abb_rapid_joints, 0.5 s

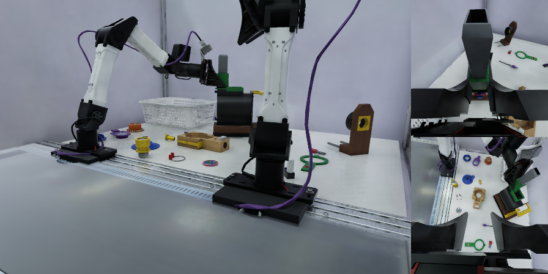R joints 11 97 123 -96 -60 -75, 273 -115 367, 0 88 -48, 99 6 12, 60. L joints -13 110 74 27 50 7, 483 69 219, 46 -88 -10, -89 -46 0, 32. Camera -598 -497 284, 83 50 -23, 51 -86 0
T_ROB_R: MoveAbsJ [11.2,96.8,122.6,-95.9,-59.6,-74.9], vmax, fine, tool0;
T_ROB_R: g_MoveTo 59.7;
T_ROB_L: MoveAbsJ [-12.8,110.0,74.1,27.1,50.3,6.8], vmax, fine, tool0;
T_ROB_L: g_MoveTo 31.8;

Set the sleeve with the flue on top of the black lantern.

T_ROB_R: g_MoveTo 60.3;
T_ROB_L: MoveAbsJ [-15.0,112.9,78.9,25.3,48.4,6.7], vmax, fine, tool0;
T_ROB_L: g_MoveTo 0.0;
